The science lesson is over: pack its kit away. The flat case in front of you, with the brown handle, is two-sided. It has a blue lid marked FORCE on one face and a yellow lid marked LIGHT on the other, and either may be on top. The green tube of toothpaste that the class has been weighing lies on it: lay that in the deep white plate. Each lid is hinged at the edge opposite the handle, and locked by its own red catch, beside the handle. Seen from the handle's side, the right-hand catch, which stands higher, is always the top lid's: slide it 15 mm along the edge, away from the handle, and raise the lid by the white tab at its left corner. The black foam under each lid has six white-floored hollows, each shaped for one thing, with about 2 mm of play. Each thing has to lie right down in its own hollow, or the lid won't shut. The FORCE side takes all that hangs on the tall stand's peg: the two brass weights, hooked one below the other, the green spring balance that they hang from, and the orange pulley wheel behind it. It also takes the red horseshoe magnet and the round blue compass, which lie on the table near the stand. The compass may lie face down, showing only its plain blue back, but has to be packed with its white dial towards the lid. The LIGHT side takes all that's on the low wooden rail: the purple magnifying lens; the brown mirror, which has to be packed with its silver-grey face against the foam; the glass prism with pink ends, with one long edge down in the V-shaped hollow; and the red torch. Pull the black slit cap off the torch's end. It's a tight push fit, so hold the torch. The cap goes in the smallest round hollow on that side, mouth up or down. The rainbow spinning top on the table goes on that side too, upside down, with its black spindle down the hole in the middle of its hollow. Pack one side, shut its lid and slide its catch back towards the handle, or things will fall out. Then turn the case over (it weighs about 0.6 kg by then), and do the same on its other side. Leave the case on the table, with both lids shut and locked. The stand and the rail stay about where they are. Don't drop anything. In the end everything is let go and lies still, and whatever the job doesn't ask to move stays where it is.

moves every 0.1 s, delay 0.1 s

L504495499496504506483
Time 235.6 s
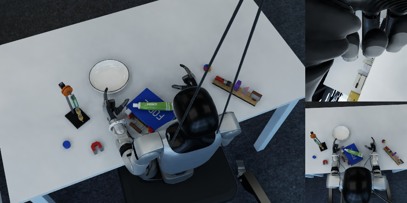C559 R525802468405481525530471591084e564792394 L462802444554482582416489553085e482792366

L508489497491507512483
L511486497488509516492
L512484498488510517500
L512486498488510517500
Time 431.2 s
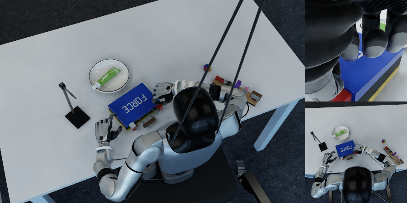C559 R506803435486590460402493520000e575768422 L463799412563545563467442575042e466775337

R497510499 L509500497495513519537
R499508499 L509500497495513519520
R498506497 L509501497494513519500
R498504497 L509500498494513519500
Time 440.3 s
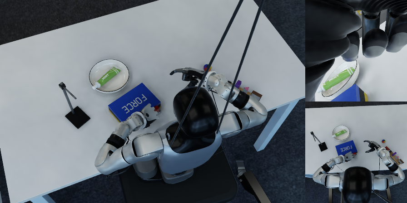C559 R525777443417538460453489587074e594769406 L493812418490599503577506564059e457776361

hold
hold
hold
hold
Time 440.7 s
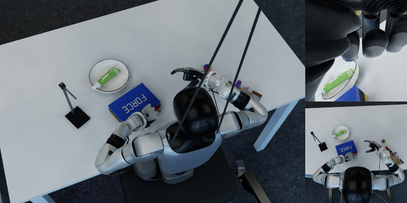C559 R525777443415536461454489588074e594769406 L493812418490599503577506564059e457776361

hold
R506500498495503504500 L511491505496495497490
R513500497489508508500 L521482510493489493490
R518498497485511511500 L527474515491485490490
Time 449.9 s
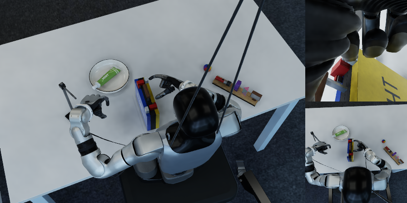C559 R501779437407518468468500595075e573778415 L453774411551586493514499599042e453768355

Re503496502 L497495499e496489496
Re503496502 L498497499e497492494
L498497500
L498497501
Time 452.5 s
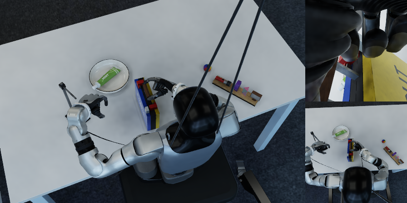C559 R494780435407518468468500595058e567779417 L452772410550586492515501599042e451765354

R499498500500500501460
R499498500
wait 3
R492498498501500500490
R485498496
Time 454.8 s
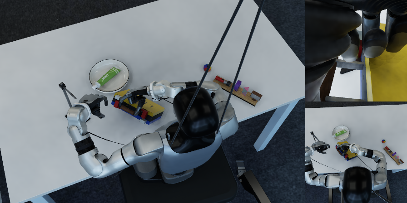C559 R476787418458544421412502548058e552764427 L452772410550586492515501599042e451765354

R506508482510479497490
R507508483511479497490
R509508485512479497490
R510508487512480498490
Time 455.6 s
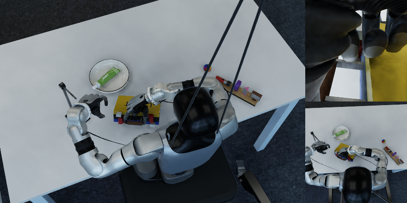C559 R483795410500568427400503503058e551759428 L452772410550586492515501599042e451765354

R511509501515482502490
R512508502515482503490
R512508504515482504490
R512508505515483505490
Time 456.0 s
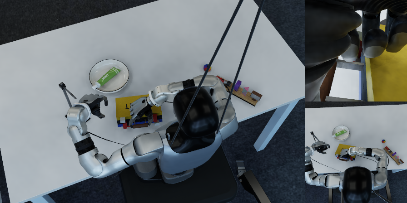C559 R488799410514580442402504482058e552758429 L452772410550586492515501599042e451765354

R512508506515483506490
R512508507515483506490
R512508507515482507490
R512509509514482508490
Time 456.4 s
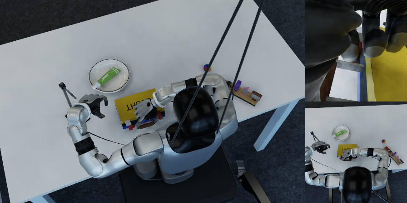C559 R493803413519590462407505464058e555756430 L452772410550586492515501599042e451765354

R513509510514483509490
R513509510514483509490
R508505506509489506490
R507505505507490505490
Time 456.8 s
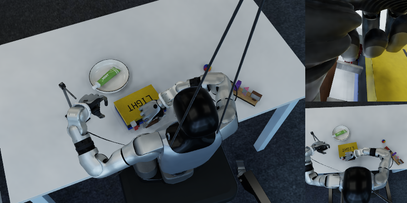C559 R498807417516597482415505448058e559755430 L452772410550586492515501599042e451765354

R507505505506491505490
R505503504504492505490
R505503504504494504490
R504502504503494504490
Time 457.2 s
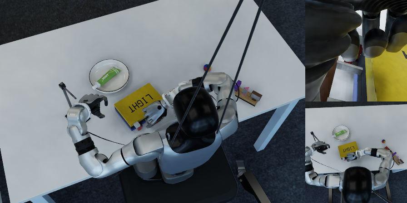C559 R500809419513599491420505440058e561755430 L452772410550586492515501599042e451765354

R503501504502496503490
R503501504502496503490
R503502504502496503490
R503501504502497503490
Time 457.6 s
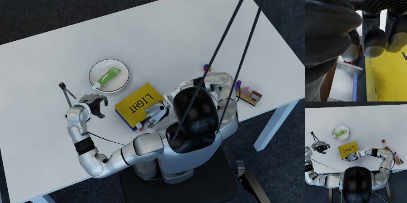C559 R502811420511599495424505435058e562755430 L452772410550586492515501599042e451765354

R503502504502497503490
R503502505503497503490
R503502504502497503490
R502501503
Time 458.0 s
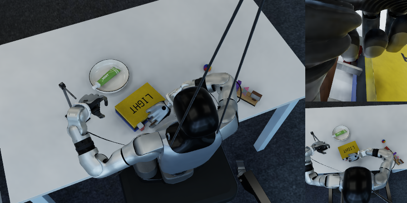C559 R502811421507600498426504432058e563755430 L452772410550586492515501599042e451765354

R502500502
R502500501
hold
hold
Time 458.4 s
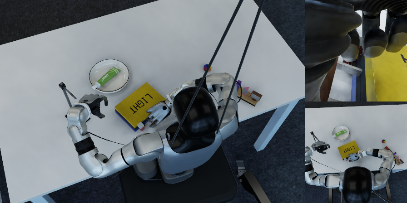C559 R503812422506600499427504431058e563755430 L452772410550586492515501599042e451765354

hold
hold
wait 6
R500500501501500500514
R500500501501500500506
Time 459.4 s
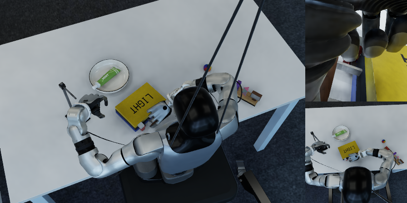C559 R503812422506600499428504431058e564755430 L452772410550586492515501599042e451765354

R500500501500500500505
hold
hold
hold
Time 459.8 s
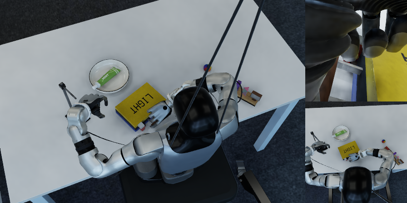C559 R503812422507600499428504431060e564755430 L452772410550586492515501599042e451765354

R498500502500500500517
R498500504500500500517
R497499502500500501510
R497499500
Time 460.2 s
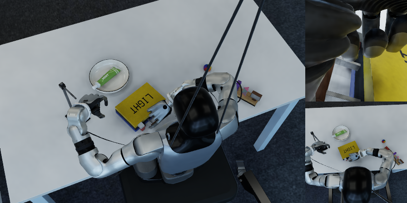C559 R503812423507600500427505432074e563755430 L452772410550586492515501599042e451765354

R497499498
R498499498
R498499498
R498499498
R498499498
R498499498
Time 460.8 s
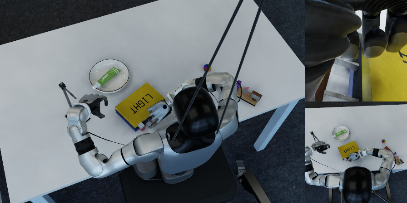C559 R503812423507600500427505432074e563755430 L452772410550586492515501599042e451765354

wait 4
R499489500
R499479500
R501475501498504500500 L511507501502505506500
R502478502496507499500 L522514501505509512500
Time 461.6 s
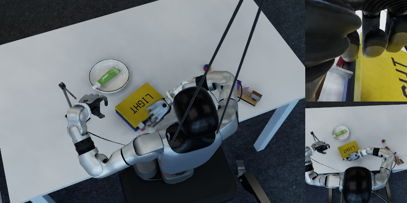C559 R503808423506600500427505432074e564753430 L453773410550586492516500599042e452766354

R503484505493513499500 L530520501506513516500
R504488507492517500500 L531521500507515518500
R505492509491521500500 L531521501507515518500
R505493509490521500500 L532522500506515518500
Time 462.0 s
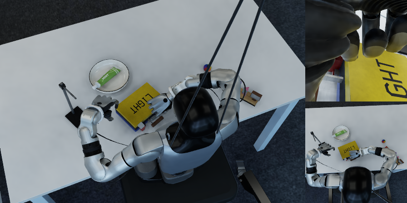C559 R504803425506600493418501443074e567751430 L462779410533594493529497596042e455771352

R505493509490521500460 L533522501506515518500
R505493510490522500460 L533522500506515518500
R505494510490522500460 L532522500506515518500
R505494510490522500466 L532523500506515518500
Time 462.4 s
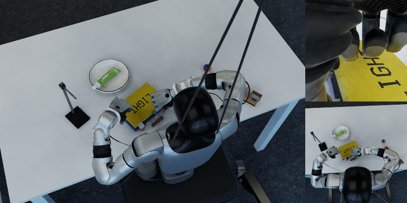C559 R506801428503598480406496466030e572751429 L473786411512599497546497589042e459776351

R506494510490522500477 L533523500506516518500
R506493510490522500500 L534523499506516518500
R505493510490522500500 L532524499505514517500
R505494510491521500500 L529524499504512516500
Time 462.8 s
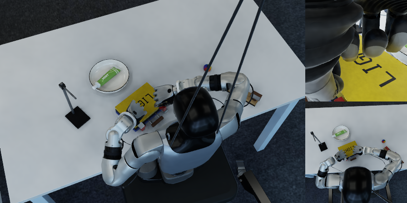C559 R508799431497595469401494492000e576752427 L483793411491599505560501580042e464782352

R504496507494514500500e507506496 L519517499502508511500
R504499506495511500500e506507496 L510518499500503509500
R502500506496510501500 L504519499499499508500
R503500506496510500500 L503520500499498507500
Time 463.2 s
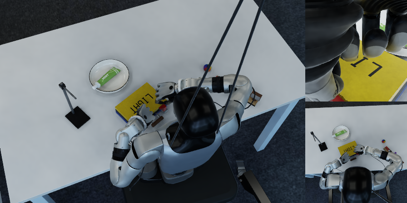C559 R509799433491592463401494510000e578754426 L488799411478597509564508576042e470786352

R502501504498507500500 L503514500499499505500
R502504503499504500500 L504508500
R501508502 L505503499
R501509501 L506502498
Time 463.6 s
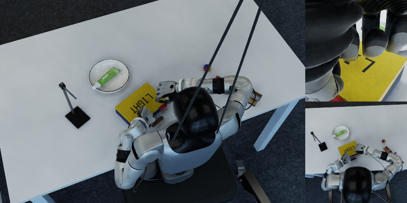C559 R510799434487591461402494517000e579755426 L487803412471595508561512578042e473787351

R502510502500501499500 L506502498
R502510502 L506501499
R501510502500501499500 L505500499
R501509502 L503500500
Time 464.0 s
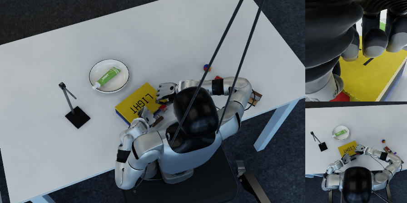C559 R510802434487591460402494518000e578757426 L488804411472596507562513577042e473787351

R501506502
R502503501
R501502501
R501501501
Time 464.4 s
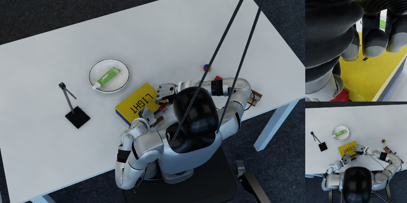C559 R510804434487591460402495519000e578758425 L488804411472596507563512577042e474788351

hold
R502501501
R502501501
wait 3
R499503500500501501500 L499504500
R498505499 L498508500
R498506499 L497509500
R498504499 L496509500
R498503500 L496509500
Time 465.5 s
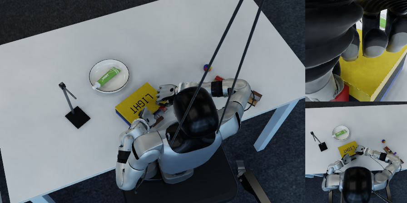C559 R510805434487591460402494520000e578759425 L488805412472596508563512577042e474788350

R498502500 L496510499
R498502499 L497507500
R499502499 L498504500499499500460
R499503499 L498502499499499500460
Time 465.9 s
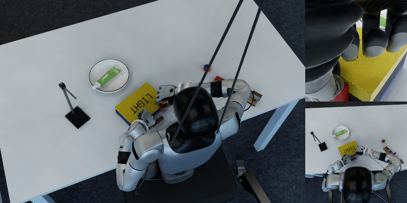C559 R510806434486591460402494520000e577759425 L487808412472596508563512577031e475788349

R499502499 L499501499499499500483
L499501499499499500483
L499501499499499500483
hold
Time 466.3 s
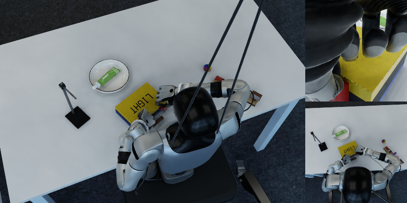C559 R509807434486591461402494520000e577759425 L487808412472596508563512577020e475788349

R499501499
R499502499
R500503499
R500500500
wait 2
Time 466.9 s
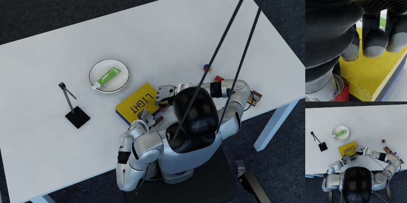C559 R509807434486591461402493520000e577759425 L487808412472596507563512577020e475788349

hold
R500501500
hold
R502501502
R505501504
R506501506
R508501508
